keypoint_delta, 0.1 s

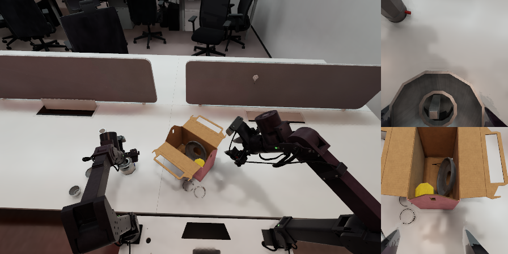R 160 517 337, -53 75 40, 61 0 79, 60. L -307 722 392, -10 91 41, 97 -1 25, 82. Camera 817, 1 77 64, 100 -2 0

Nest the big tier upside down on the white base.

R500500500503500504497500496 L499500499489500499509499504
